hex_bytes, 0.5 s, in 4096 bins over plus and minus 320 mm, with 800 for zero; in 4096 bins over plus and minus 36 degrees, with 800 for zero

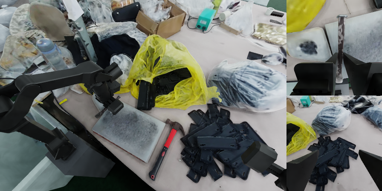R 353 391 51, 43 63 64, 83 0 -56, 86. L -172 606 315, 1 100 -1, 75 -1 -67, 9. Camera 681, 0 85 52, 100 0 0

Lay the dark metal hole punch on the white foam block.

8008008008008008000007CD67583C80981F983FFF
